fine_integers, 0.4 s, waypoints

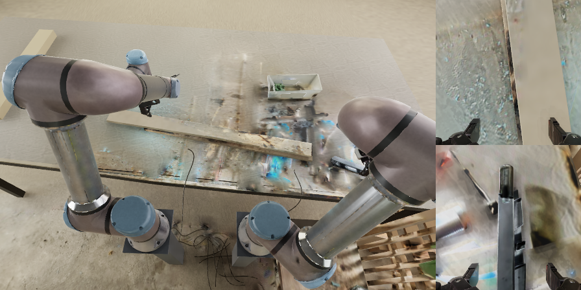R 303 -687 43, 1 0 -100, -92 39 -1, 88. L 567 280 69, 0 0 -100, -96 29 0, 87. Camera -189 -41 976, 53 0 -85, 3 -100 2
30309,-68713,4326,-17383,26095,-38,8760,56707,27989,6889,-18653,25230,-18,8744

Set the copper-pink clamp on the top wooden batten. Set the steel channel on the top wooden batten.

30324,-68700,4323,-17380,26098,-35,8716,68078,43588,7395,-13970,28117,-1,8756
